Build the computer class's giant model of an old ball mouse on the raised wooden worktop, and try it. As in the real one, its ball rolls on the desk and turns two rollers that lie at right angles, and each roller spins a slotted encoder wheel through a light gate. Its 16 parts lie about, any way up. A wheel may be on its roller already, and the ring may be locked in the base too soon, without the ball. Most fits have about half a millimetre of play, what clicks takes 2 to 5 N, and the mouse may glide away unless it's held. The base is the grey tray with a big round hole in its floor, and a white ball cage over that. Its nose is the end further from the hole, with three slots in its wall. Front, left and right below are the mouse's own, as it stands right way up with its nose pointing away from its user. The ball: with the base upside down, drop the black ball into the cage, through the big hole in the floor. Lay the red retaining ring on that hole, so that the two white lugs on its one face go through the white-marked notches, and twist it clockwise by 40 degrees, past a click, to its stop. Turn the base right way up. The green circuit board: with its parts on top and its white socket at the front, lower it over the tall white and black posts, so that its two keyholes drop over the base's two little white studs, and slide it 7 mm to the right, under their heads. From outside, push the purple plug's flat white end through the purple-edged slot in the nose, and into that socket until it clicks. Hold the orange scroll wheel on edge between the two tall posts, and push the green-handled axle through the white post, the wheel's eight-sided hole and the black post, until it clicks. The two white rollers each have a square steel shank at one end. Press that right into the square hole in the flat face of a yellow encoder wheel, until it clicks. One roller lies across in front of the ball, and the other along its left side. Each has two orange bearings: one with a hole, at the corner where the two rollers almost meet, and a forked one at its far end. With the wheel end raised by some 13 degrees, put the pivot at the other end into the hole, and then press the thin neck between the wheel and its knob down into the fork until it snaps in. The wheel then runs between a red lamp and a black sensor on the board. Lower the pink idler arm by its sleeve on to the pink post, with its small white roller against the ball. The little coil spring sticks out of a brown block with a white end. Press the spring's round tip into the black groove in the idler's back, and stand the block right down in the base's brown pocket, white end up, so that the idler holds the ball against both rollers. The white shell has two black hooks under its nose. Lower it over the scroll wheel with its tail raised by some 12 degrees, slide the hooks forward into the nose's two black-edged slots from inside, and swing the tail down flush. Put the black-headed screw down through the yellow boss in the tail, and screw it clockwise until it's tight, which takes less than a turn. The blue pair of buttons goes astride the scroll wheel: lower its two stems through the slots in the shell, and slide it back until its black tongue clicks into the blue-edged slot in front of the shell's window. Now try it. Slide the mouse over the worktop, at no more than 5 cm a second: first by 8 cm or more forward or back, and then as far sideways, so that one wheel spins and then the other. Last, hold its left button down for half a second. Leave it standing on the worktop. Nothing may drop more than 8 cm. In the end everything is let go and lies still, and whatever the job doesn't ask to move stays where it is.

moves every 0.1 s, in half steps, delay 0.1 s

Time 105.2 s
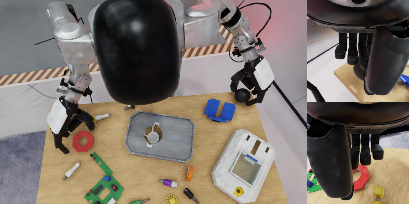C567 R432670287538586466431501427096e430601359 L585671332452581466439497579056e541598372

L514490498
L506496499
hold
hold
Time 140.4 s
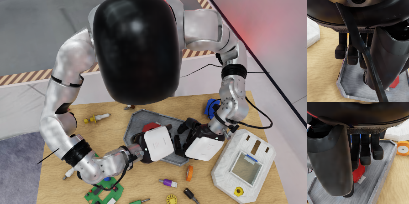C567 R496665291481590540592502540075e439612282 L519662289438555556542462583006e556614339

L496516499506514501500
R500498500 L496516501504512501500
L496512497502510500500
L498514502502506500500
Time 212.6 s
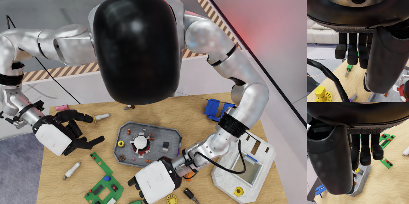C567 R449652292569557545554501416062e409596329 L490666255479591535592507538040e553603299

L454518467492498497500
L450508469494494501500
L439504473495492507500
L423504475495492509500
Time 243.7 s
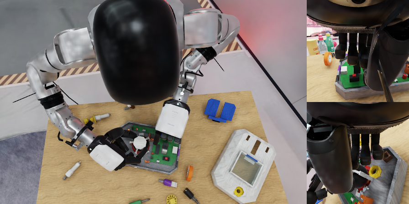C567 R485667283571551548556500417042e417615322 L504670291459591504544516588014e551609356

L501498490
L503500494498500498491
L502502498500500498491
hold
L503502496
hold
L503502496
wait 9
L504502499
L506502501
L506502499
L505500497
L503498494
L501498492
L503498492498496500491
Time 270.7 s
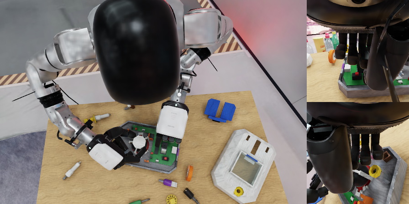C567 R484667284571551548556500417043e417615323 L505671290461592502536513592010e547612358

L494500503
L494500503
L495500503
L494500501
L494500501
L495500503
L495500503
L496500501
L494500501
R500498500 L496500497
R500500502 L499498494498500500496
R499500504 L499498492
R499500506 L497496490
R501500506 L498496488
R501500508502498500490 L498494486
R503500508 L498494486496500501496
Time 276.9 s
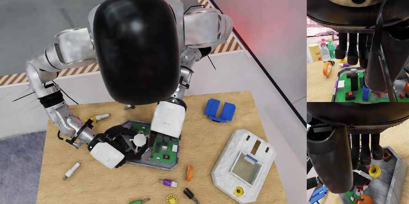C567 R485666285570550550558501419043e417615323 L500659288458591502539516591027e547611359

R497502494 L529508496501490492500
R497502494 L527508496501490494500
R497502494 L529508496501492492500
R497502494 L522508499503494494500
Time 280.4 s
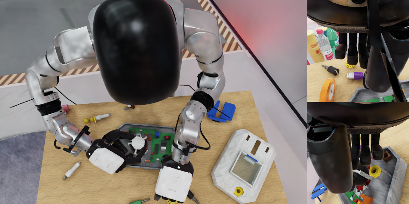C567 R483667283565552556565500424043e417616317 L505669254463589527537487592034e542624319

R502498514502490498490 L509504481511500506505
R502498514500490498490 L509502479511500506505
R502498516500488498490 L509502479510500503505
R504498517500488498490 L509502479510500503505
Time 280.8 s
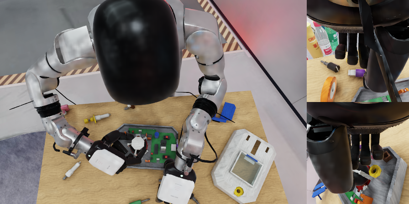C567 R483667283564552557567500426043e418616316 L507672254462586535538480590034e542623315

R502498512502490500490 L507500479510498503505
R503498510502494500490 L507494481505498505505
R503498510 L502490482501498504505
R503500508 L501486482497498504505
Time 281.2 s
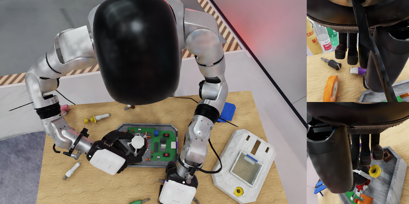C567 R483666284561551560570500428043e418616315 L508674253463583541539474588034e542622312

R501500506 L499484480495498503505
R501500504 L499482482495498503505
L499482482495498503505
L500486486495498503505
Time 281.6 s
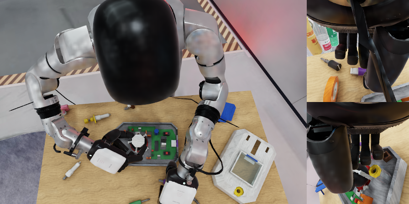C567 R483666285561551561570500429043e418616315 L508673252462583541539474588034e542622312

L499492490498498502505
L499494494498498502505
L499498496498500500505
L498500500500500500505
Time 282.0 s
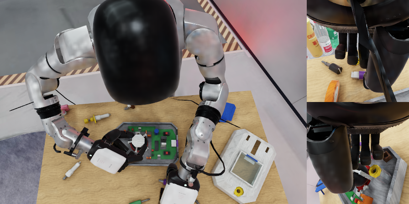C567 R483666285561551561571501429043e418616315 L508672251461583540538475589034e542622311

L498500500500500500505
L498500502500500500505
L502512500
L506520501500502502500
L508526501
L507526505
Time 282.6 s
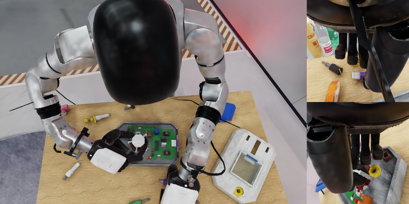C567 R483666285561551561571500429043e418616315 L508673250461583539539477589034e542622311

L508518501
L508516503500500500496
L508518503
L508520503
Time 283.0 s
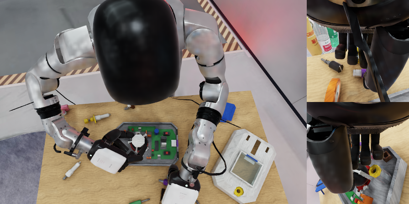C567 R483666285561551561571500429043e418616315 L509676250460583539539477589034e542622311

L510522503
L508516503
L505510505
L505510507
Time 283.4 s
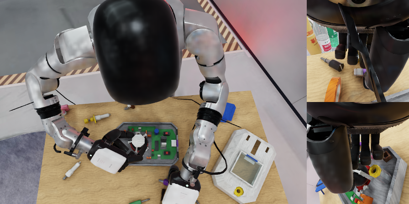C567 R483666285561551561571500429043e418616315 L510678250460583539540478589033e542622312

L505510507504498499467
L505510507504498499467
L503508506504500499488
L503508506502500498488
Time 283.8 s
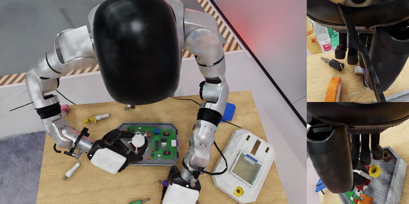C567 R483666285561551561571500429043e418616315 L510678250460583539539478589018e542622311

L503508506502500498488
L503506506
L501506508
L501506508
L501506508
L501506506
L501506508
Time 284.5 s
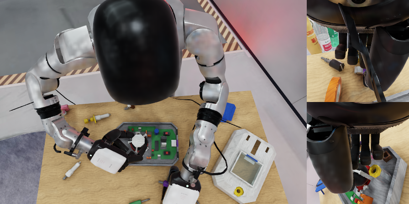C567 R483666285561551561571500429043e418616315 L510678250460583538539478589018e542622311

L501506508
L501506506
L501506506
L501506506
L501506506
L501506506
L501506506
L501494508
L501480506
L501470506
L501458496
L501466492
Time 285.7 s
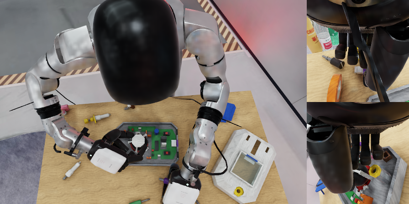C567 R483666285561551561571500429043e418616315 L510676252461582541539475588018e543622312

L501478490
L501486490
L501490490
L501488490
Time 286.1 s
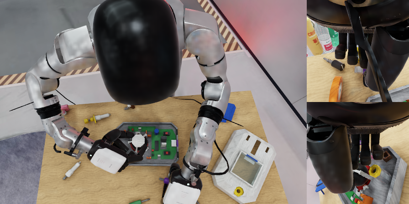C567 R483666285561551561571500429043e418616315 L510674252461583541539475588018e543621312

L501490490
L499490492
L499494494
L499494494
L501498496
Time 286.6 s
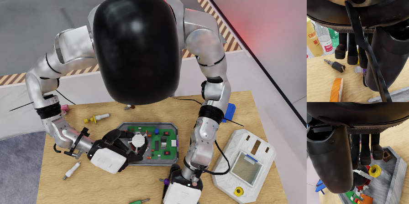C567 R483666285561551561571500429043e418616315 L510673251461583540539476589018e543621312

hold
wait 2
L505492507495514495490
L510482512489528490490
L511474520484538486490
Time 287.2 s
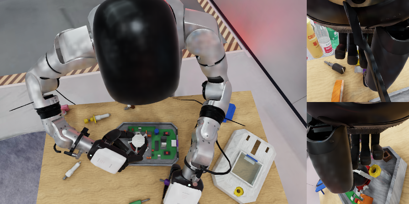C567 R483666285561551561571500429043e418616315 L511672251464584540542477588018e545620312

L506474527484544488490
L507476537486544488490
L508476542488544488490
L509474548489544490490
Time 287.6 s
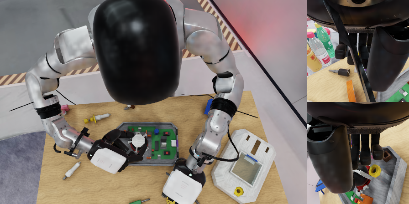C567 R483666285561551561571500429043e418616315 L515668255482591538561480577018e552617316

L517474551489544492490
L522476562489546492490
L521476570491546495490
L522478574492542497490
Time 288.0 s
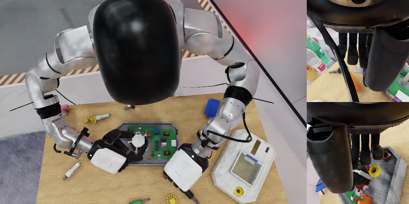C567 R483666285561551561571500429043e418616315 L520665265499593536578478559018e560610322

L522482574496540497490
L515484555496530499490
L517488555498528502490
L522494562500528500490
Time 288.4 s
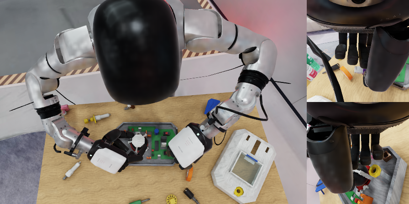C567 R483666285561551561571500429043e418616315 L524662278509594533589477540018e567600329

L528496560500528498490
L524498558500530500490
L527502564502532500490
L526506556504528499490
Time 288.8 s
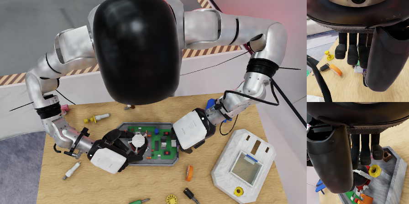C567 R483666285561551561571500429043e418616315 L528662290515594531595477522018e569592334

L528510556506530497490e500490516
L530516563510534497490e499496510
L532524573515540496490
L530528571517542494490
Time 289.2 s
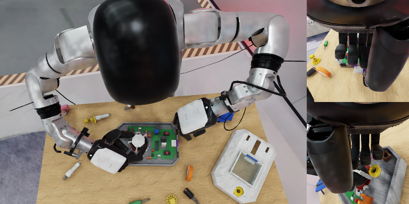C567 R483666285561551561571500429043e418616315 L531663299523593529597476500018e569590336

L524530562519540495490
L520532559523540493490
L515534555525538491490
L512538556529538492490
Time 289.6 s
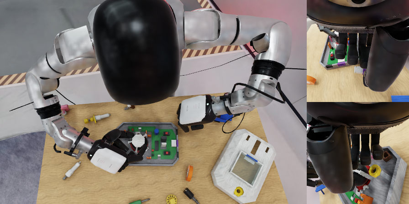C567 R483666285561551561571500429043e418616315 L534667304533591525593474473018e569591331

L509538550529536492490
L509536550530536490490
L510532544530532488490
L509530538528530488490e479520445
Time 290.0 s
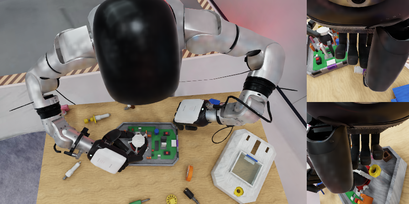C567 R483666285561551561571500429043e418616315 L533671306543587523582474449017e567597321

L509528534524522489490e483510451
L509528536521516493490
L505522533517508496490
L505518525512502498490
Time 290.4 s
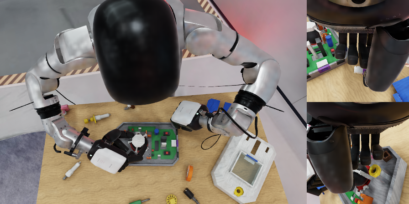C567 R483666285561551561571500429043e418616315 L534675307550583523572475435017e564600313

L505518521508498497490
L504518517506496499490e499494490
L502518512506496499490e500490488
L501520518508496499490
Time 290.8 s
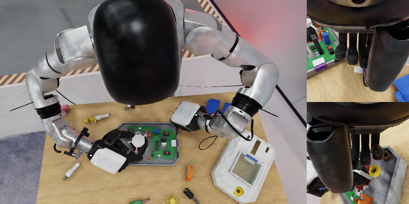C567 R483666285561551561571500429043e418616315 L534677307551583522570474433017e563601312

L501518524510496499490
L503510519506496499490
L505508521506496499490
L503508521506496499490
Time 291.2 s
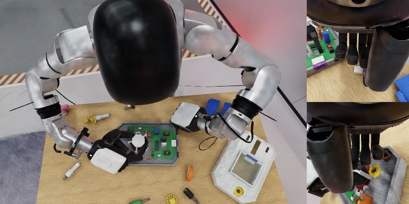C567 R483666285561551561571500429043e418616315 L534678307551583524571476433017e563600310

L503508521506496499490
L503508521506498499490
L503508521506498499490
L503510521506496499490
L503508521506496499490
L503508519506496499490
L503508521506496499490
L503508521506498499490
L503508521506496499490
L502506514504498499505
L501504510
L499502506502500500514
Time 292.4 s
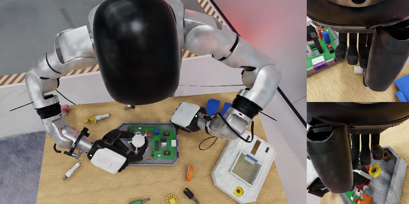C567 R483666285561551561571500429043e418616315 L534678307551583524571476433017e563599310

L498500500
L500500502500498500505e502484488
L503502508e502482488
L501502520506496501512
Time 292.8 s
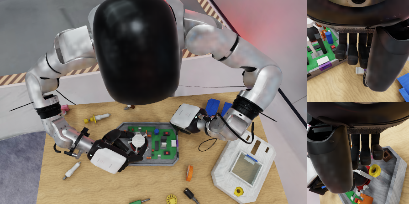C567 R483666285561551561571500429043e418616315 L534677305551584520570473433019e563598309

L499504524508496501512
L502502516508496499518
L502500514506496499515
L504488515504496499510
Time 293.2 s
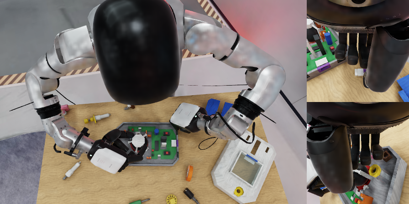C567 R483666285561551561571500429044e418616315 L533677306551584522570475433031e563596308

L502476516504498499505
L499466518502492502505e515462510
L497462520499486504505e520454519
L497476524497474510505
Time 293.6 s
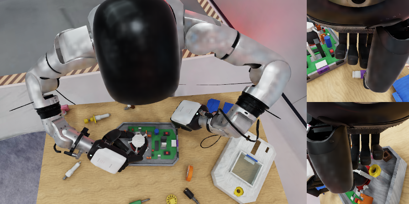C567 R483666285561551561571500429044e418616315 L534673307551583522571474435034e565593310

L488492527494466515505
L490500517490460517505
L487502506485458518505
L486500502485456518505
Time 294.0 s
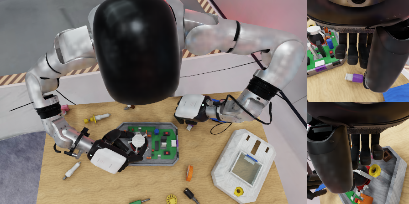C567 R483666285561551561571500429044e418616315 L534671312540587528584477451034e568585317

L490502503486456516505
L491502507490456517506
L491502507490456517506
L497502508492456513506
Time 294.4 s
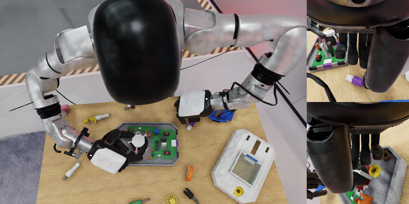C567 R483666285561551561571500429044e418616315 L532671313524593529595483475034e569579322

L501502510492456511505
L500502512494456511506
L504502515494456511506
L506502513497456510506
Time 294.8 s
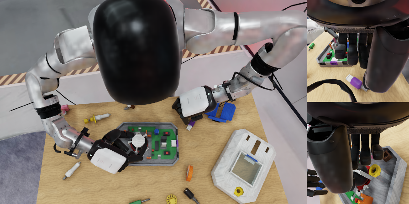C567 R483666285561551561571500429044e418616315 L530671313508596528600491501035e569578324

L504502515499456510506
L504502517501456510506
L503502519501456510506
L503502519501456508506
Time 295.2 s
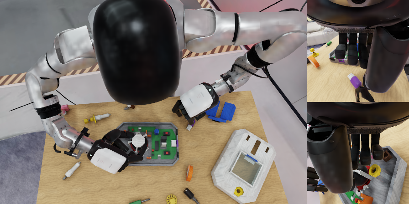C567 R483666285561551561571500429044e418616315 L529670312494597525596499528036e570580326

L503502519503456506506
L503500519505456507506
L503500519505456507506
L504500517505456507507
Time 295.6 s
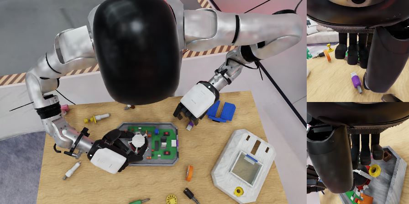C567 R483666285561551561571500429044e418616315 L529670311482596520585505553037e570584329

L504502517505456507506
L504502517507456505506
L504500517507458505506
L504500515507458505506
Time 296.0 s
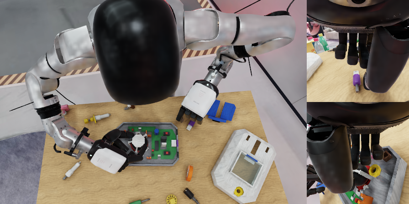C567 R483666285561551561571500429044e418616315 L529670310472595514567508574039e569588333

L504500513505458505505e492516539
L506500513505456505505e492516541
L507498505503458505505
L508500501503458505505
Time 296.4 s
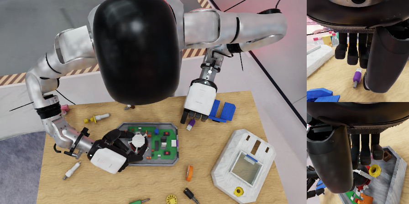C567 R483666285561551561571500429044e418616315 L530669310466594507543509590039e568591339

L507502509505458507505
L508502513507458507505
L509502511505458507505
L509502511505458507505
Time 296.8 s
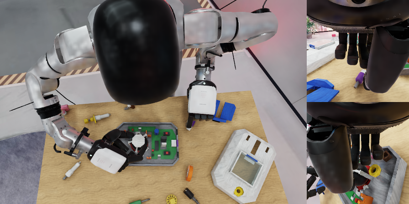C567 R483666285561551561571500429044e418616315 L531669308461592498518510598039e566595344

L510504512505458507505
L514504512507458507505
L512506512507458507505
L512506514507458509505
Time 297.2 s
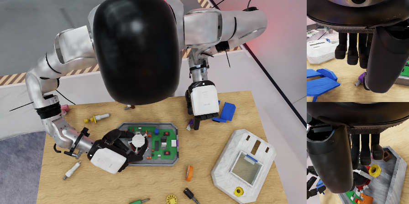C567 R483666285561551561571500429044e418616315 L534670307459590488491508599039e562599350

L514506514507458509505
L516506514507460509505
L514506514505460509505e468506540
L510504516505472507505e475502533
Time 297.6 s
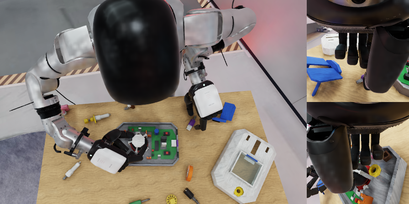C567 R483666285561551561571500429044e418616315 L536671307457588479465505593039e558602355

L510506516505474507505
L512506514505472507505
L508506517505474507505
L506504517506488503505
